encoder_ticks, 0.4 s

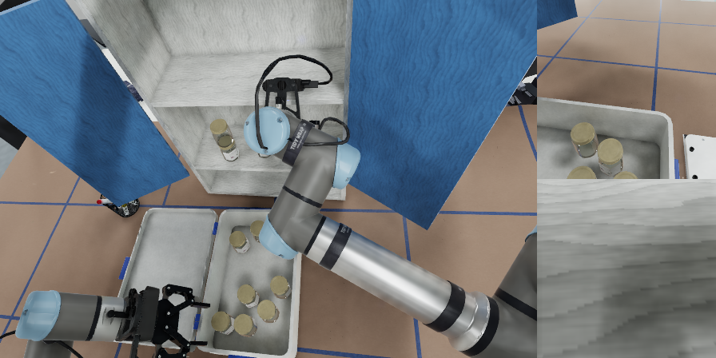R joints 42 -41 93 -86 79 64, 683 -100 305, 67 -3 -74, -5 -100 0, 47. L joints -11 -99 -121 -142 -94 -5, 218 75 213, 9 -70 -71, -99 -13 0, 71. Camera 149 -198 923, 51 20 -84, 10 -98 -18
2520,1581,3105,1067,2946,2772,47,1923,925,674,437,978,1991,71

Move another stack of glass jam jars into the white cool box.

2494,1565,3188,995,2925,2787,7,1921,921,676,440,984,1984,72
